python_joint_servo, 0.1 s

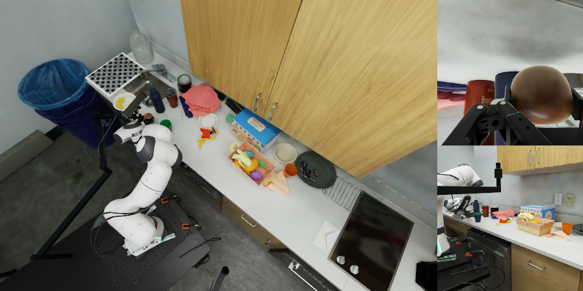R joints 16 65 56 -105 -142 120 118, 394 663 48, 71 46 -53, -53 85 1, 61. Camera 222 -325 1277, 30 35 -89, 77 -64 1
arm.servo_j([0.277, 1.137, 0.976, -1.834, -2.471, 2.094, 2.065])
arm.gripper.move(0.061)

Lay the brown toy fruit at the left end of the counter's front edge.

arm.servo_j([0.201, 1.061, 1.002, -1.985, -2.454, 2.087, 2.124])
arm.gripper.move(0.021)
